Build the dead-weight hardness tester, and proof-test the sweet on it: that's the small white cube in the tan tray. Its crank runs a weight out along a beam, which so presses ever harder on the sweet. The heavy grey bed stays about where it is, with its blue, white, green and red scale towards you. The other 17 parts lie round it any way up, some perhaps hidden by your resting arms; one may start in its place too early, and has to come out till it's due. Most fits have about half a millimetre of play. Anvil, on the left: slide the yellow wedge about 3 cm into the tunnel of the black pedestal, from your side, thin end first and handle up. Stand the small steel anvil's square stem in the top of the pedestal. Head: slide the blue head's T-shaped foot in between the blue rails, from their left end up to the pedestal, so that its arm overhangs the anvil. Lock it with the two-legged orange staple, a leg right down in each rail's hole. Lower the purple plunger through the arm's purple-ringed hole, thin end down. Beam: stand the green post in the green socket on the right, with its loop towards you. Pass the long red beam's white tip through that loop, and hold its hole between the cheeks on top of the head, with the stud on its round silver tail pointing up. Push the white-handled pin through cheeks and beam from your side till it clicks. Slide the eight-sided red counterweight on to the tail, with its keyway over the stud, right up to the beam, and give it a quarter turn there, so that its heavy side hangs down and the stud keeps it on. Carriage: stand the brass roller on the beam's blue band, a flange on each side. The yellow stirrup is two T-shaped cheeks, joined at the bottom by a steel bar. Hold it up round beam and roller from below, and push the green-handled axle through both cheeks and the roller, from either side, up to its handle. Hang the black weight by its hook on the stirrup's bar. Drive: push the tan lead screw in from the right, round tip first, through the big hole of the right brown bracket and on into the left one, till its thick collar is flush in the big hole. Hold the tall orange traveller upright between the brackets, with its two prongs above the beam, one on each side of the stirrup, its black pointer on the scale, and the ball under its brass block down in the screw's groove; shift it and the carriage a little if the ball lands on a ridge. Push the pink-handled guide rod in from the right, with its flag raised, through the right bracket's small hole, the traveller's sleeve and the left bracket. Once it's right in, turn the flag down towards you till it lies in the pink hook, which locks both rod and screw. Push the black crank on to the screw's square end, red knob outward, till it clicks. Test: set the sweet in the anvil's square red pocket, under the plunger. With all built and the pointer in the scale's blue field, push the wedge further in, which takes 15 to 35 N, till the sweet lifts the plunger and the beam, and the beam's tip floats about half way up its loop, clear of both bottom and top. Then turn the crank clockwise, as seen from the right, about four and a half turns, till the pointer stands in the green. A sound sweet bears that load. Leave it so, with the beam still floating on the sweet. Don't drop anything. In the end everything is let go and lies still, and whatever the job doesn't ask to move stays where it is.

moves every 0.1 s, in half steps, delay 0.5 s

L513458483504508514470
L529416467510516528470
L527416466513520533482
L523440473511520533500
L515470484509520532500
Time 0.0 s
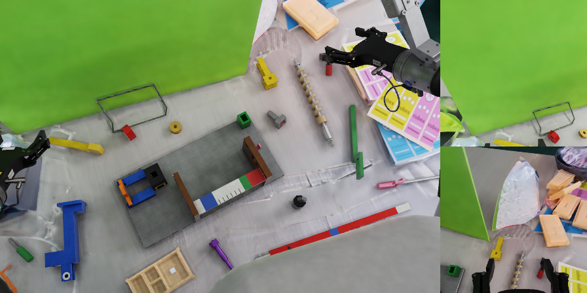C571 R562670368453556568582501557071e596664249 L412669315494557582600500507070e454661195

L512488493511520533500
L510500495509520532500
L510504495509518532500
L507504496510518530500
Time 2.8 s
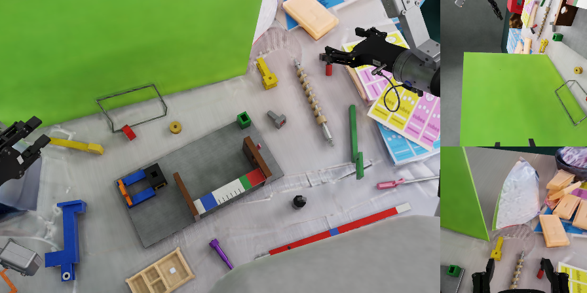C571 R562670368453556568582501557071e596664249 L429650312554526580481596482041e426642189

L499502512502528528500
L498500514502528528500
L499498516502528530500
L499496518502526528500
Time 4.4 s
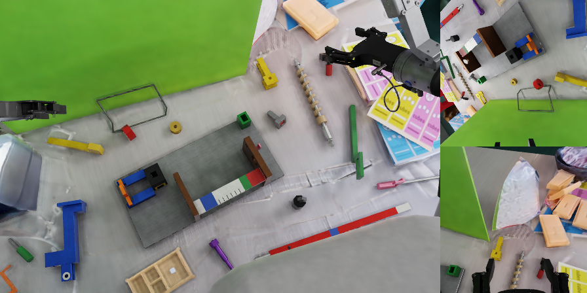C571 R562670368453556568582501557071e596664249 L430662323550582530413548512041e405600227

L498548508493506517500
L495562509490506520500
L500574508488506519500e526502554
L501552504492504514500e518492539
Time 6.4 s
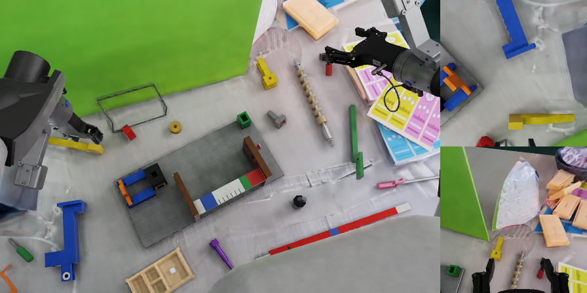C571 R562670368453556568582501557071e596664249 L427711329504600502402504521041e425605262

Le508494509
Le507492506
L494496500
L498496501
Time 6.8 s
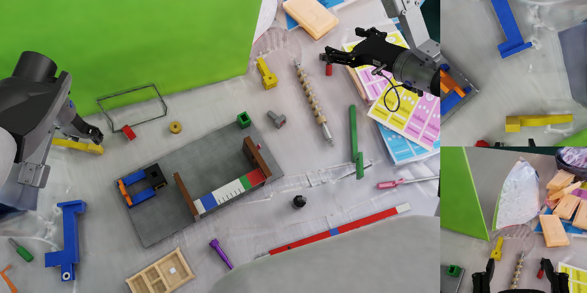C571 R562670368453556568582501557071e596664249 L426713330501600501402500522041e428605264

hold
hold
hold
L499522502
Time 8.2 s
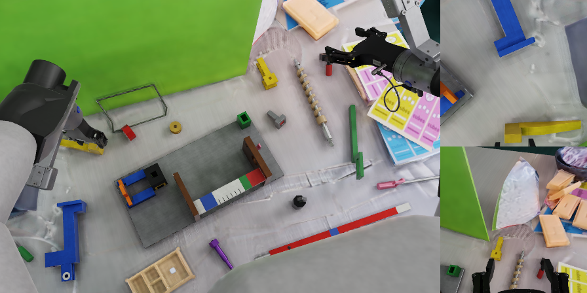C571 R562670368453556568582501557071e596664249 L426722331500600500402500522041e434611267

L501516498
L501514498
L501510498500500500460
L501506498500500500460
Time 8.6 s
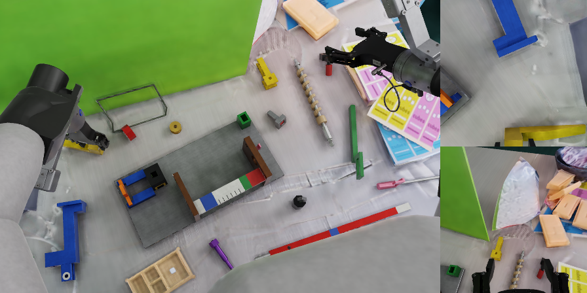C571 R562670368453556568582501557071e596664249 L426725331500600500402500522041e436614268

L501502498498500499472
L502502499498500499473
L502504499499500502473
hold
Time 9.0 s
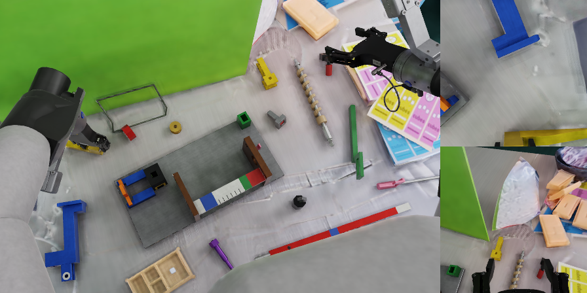C571 R562670368453556568582501557071e596664249 L426727330500600500402500522028e437616268

L502502499
L502502499
hold
hold
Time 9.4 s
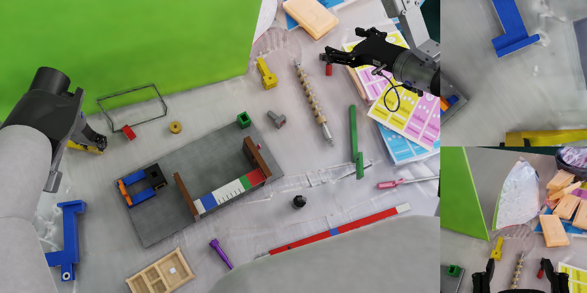C571 R562670368453556568582501557071e596664249 L426727331499600500402499522028e438616268

hold
L502478499
L502454499
L508426494501506498490
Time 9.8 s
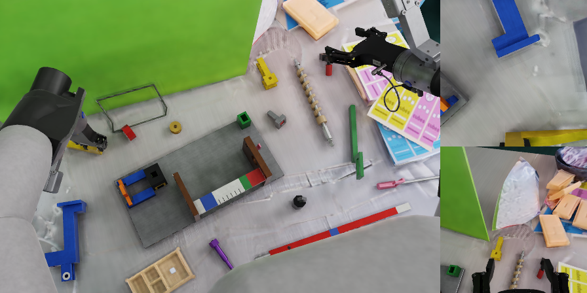C571 R562670368453556568582501557071e596664249 L426727331500600500402500522028e436614268

L515416486502510499490
L527404473502514499490
L537396461501520498490
L545404453501522498490e458408460
L548418450502522499490e470416462
L545444447502520501490
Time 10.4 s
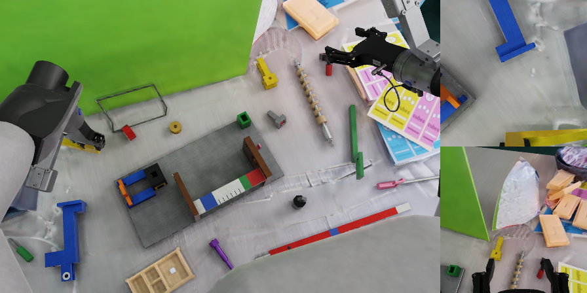C571 R562670368453556568582501557071e596664249 L428716328499600499403499526028e429605264

L546464449500516500490
L546476449500514500490
L550480452501514498490
L550486450501514498490e496470486
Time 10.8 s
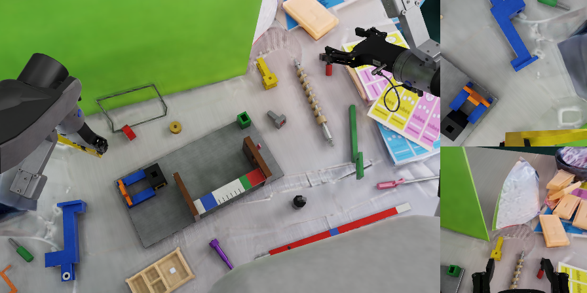C571 R562670368453556568582501557071e596664249 L437698318500600500408500539028e419591256

L551490448501514498490e500470492
L529494465499510502490
L533494466500510500490
L544494457502512501490
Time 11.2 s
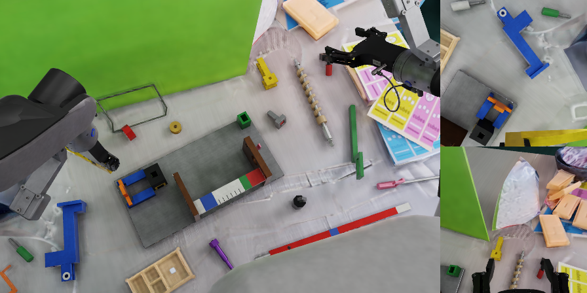C571 R562670368453556568582501557071e596664249 L446693307499600500413500549028e416584251

L553494447501514498490
L536494465499510498490
L536496469500508500490
L547498462502512501490
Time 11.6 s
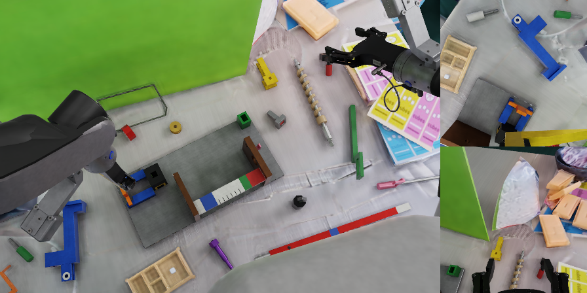C571 R562670368453556568582501557071e596664249 L454692299499600500417500556028e415581249

L558500451500516500490
L539500468498510499490
L541502468498510499490
L551506463500512500490
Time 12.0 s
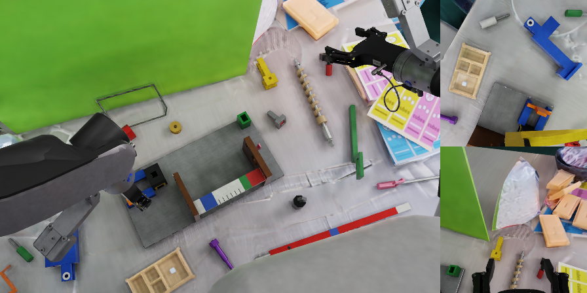C571 R562670368453556568582501557071e596664249 L462692291500600500421500561028e415580249

L564508452501516498490
L540504470501510498490
L535520475498512499490
L542538477500516500490
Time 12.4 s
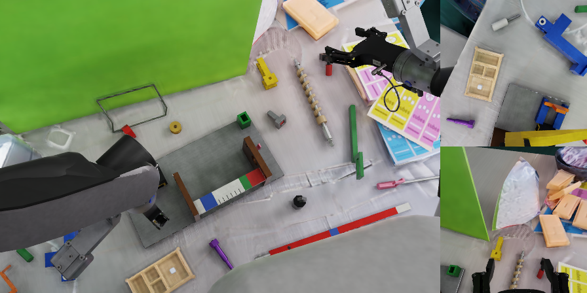C571 R562670368453556568582501557071e596664249 L471692283499600500426500567028e417580251

L536534477498514499490
L518544489498512499490
L510562503500514500490
L509570498498512499490e512564516
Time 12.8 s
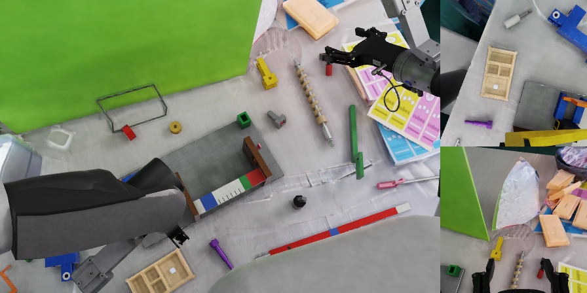C571 R562670368453556568582501557071e596664249 L480695277500600500432500573028e420582256

L504562499498510499490e508558509
L504550499498506499490
L501540504499506502490
L499532502
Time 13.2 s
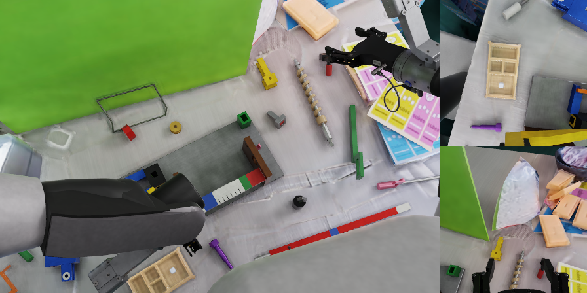C571 R562670368453556568582501557071e596664249 L485704275500600501441500580028e424589262

L499526502498504499490e501526498
L499514502e494522492
L499510504
L498510506
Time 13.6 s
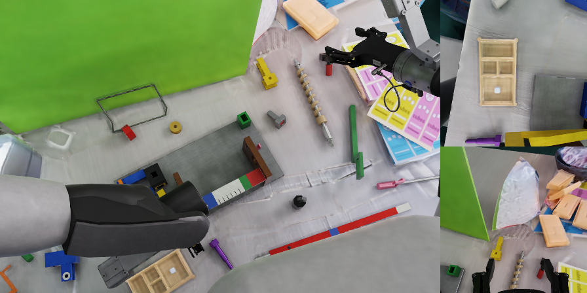C571 R562670368453556568582501557071e596664249 L486715276500600500446500584028e426598264

L498512506
L499512504
L497512503
L496512505
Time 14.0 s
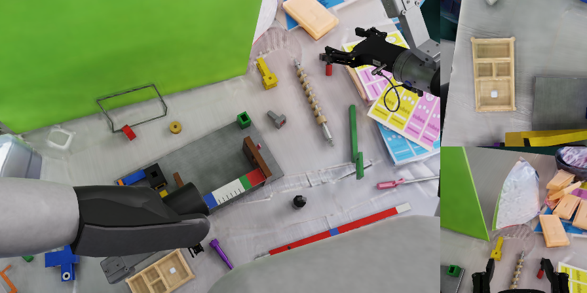C571 R562670368453556568582501557071e596664249 L486719276500600499447501585028e427601264

L497508503
Le495510494
Le495508494
hold
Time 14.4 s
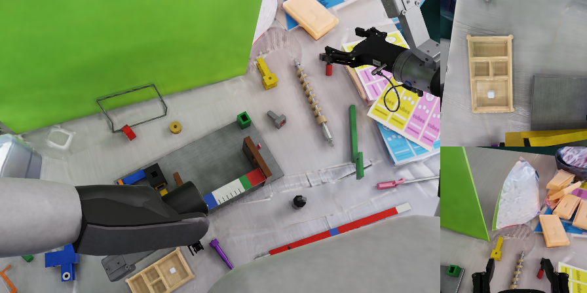C571 R562670368453556568582501557071e596664249 L485721277500600500447501585028e427603264

hold
hold
L498500506
L495502511
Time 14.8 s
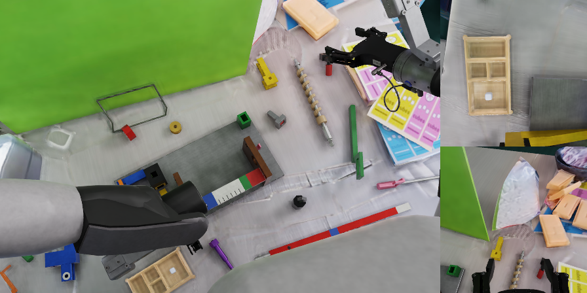C571 R562670368453556568582501557071e596664249 L485722277500600499447501585028e427604264

L494502513
L494500513
L495498511
L497498510
L500500506e497506497
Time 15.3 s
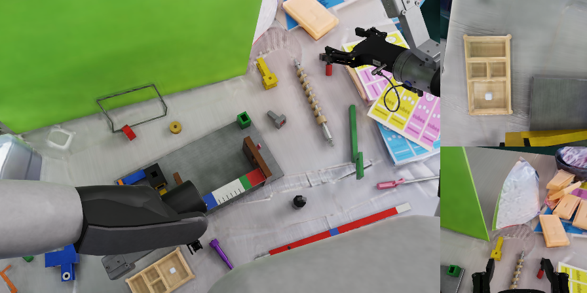C571 R562670368453556568582501557071e596664249 L485723278501600499447501585028e427604264

L502500507e497506497
L505500504
L507498506
L503498505502502499490
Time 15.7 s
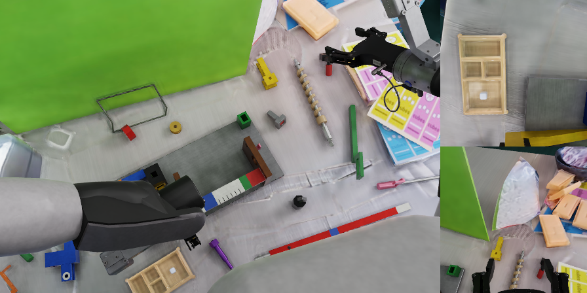C571 R562670368453556568582501557071e596664249 L484723280501600499447501585028e427604264

L499500504502506499490
L496498505501506498490
L496498507501504498490
L498498508
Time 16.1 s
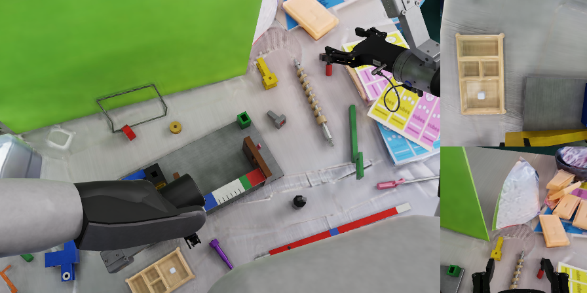C571 R562670368453556568582501557071e596664249 L484723280500600499447501585028e427605264

L500498506
L500498506
L500498506
L501498504
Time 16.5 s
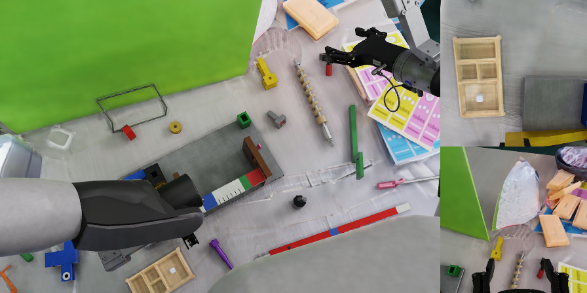C571 R562670368453556568582501557071e596664249 L483723280501600498450502586028e427604264

L501498504
L501498504
L501498504
L501498504
L501498504
L501498504
L501498502
L501498502
L501498502
L501498502
L501498502
L501500502
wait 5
L496500505500504500490
L489500509500506500490
L488498513
L490498514502504501490
L493500508
L495500509e495508494
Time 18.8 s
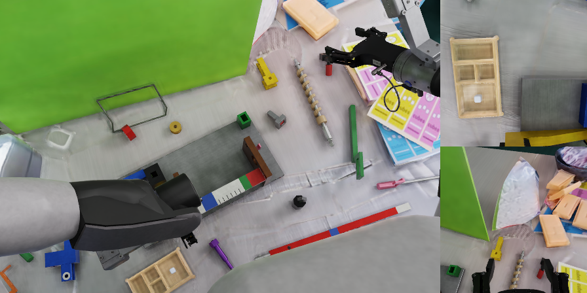C571 R562670368453556568582501557071e596664249 L482723281501600499451501587028e427603264

L494500513e493508494
L497500510
L496502507
L496504507
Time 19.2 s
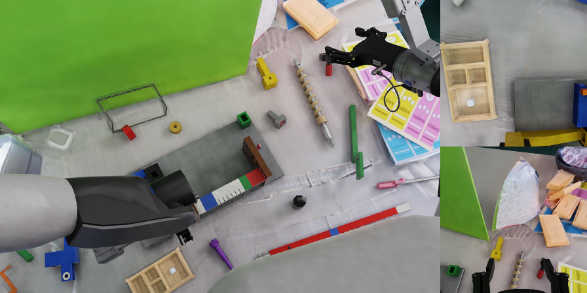C571 R562670368453556568582501557071e596664249 L480723283501600499453501589028e427602264

L498502506
hold
hold
hold
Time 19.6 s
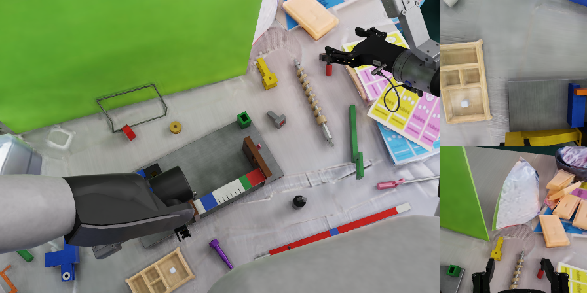C571 R562670368453556568582501557071e596664249 L479723284501600500454501589028e426602263

L500500500
L499498502
L499498502500500500514
L499500502500500500510
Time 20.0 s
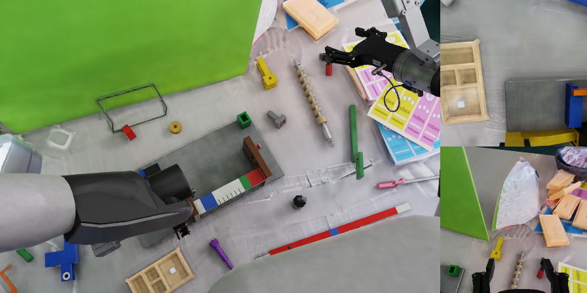C571 R562670368453556568582501557071e596664249 L479723285501600500454500589028e426602263

L500500500500500500507
hold
L497500495
L497500495
L497500495
L497500497
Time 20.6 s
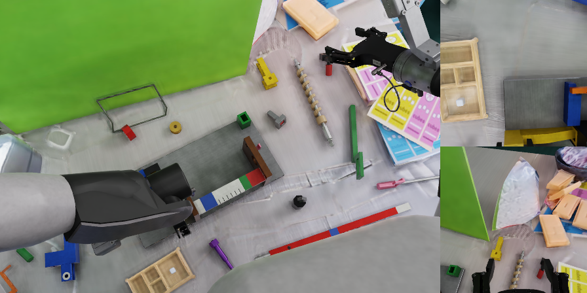C571 R562670368453556568582501557071e596664249 L479723286501600500454500589037e426602263

L497500497
hold
L497500497
L497500497
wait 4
R492526485499498498472 L500482500
R485552473497494497472 L500464500
R480568463495492496483 L501454502
R489546474494496498500 L501470502
R487546473494496498500 L499480502499494498500
R484556470497496497500 L497482497495488494500
R482570461493494496500 L494478498496488493500
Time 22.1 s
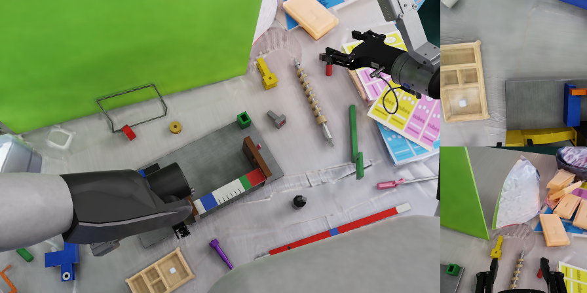C571 R560674366452557567581500558046e596664247 L479720285501600499453501588037e426600263

R488546471494496498500 L496486499497492495500
R489544474497496497500 L496492499496488493500
R484556470497494497500 L495496496493482488500
R482570461493494496500 L488496499493480488500
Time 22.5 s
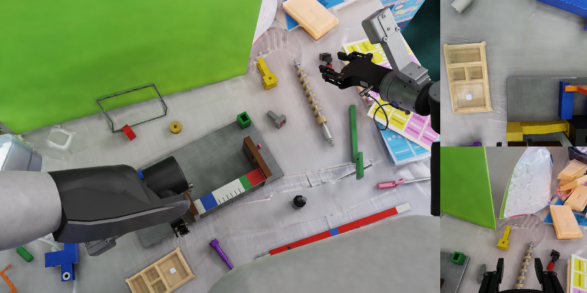C571 R558684360451559564579500561044e595664241 L479714285503600498450503586037e423597261

R489546474495496496500 L491498502496488493500
R487544473496496499500e513494483 L491496502496486493500
R484556470497496497500e516492482 L490496497493482489500
R483572459493494494500 L488496499493480489500
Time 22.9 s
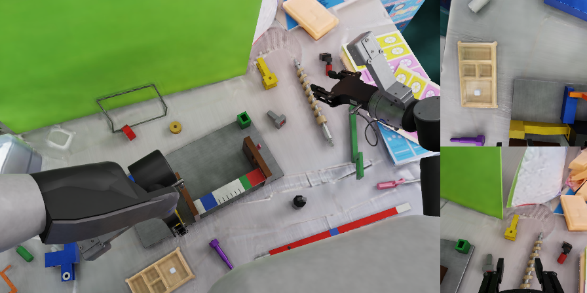C571 R555694355450562561577500564044e595663235 L478712284509599494442510581037e420596258

R487544473495494496500 L492498500496486493500
R489544474494496498500 L492498498494486492500
R486554469497494497500 L493498494493482489500
R483568459495494496500 L488498497493480489500
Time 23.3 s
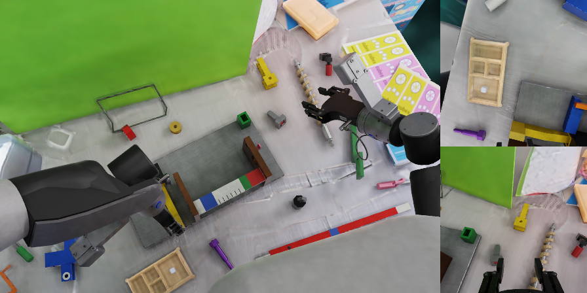C571 R552704349450564558575499566044e595663232 L476711283517598491434518573037e417596254

R489544474495496496500 L493500496494488492500
R495518488e515496500 L490498497493482489500
Re518496503 L488496492488472484500
R501504496 L481496492487468481500
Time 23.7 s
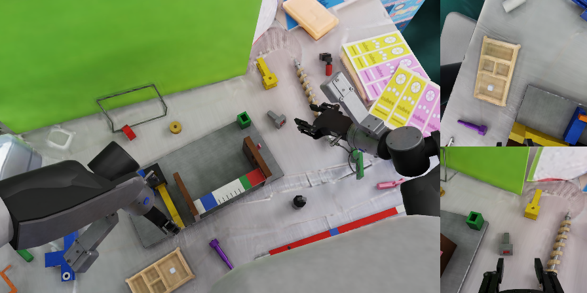C571 R549714344449567554572499569044e596662229 L474710282525596489428526564037e414596250

R501504496 L481496492487468481500
L479496492486468483500
L479498492486468483500
L482498490488466484500e485516458
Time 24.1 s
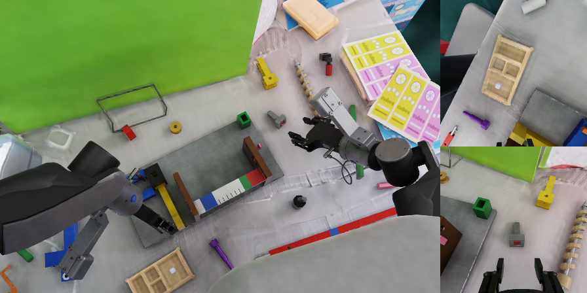C571 R547719341449568552571499570044e597661228 L472709281535593486422537551037e411597245

L482498490488466484500e486516456
L481496488486468483500
L480496490486468485500
Re512496501 L480498490485466487500
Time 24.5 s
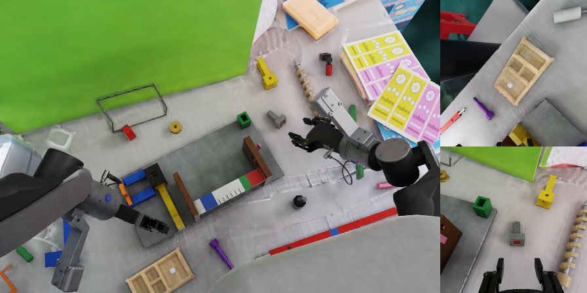C571 R547719341449569552571499570044e598661228 L469707280551585487419552528037e408598237

Re512496503 L481498488485466487500
L481498488486466490500
L481498486486466490500
L482498484484466489500
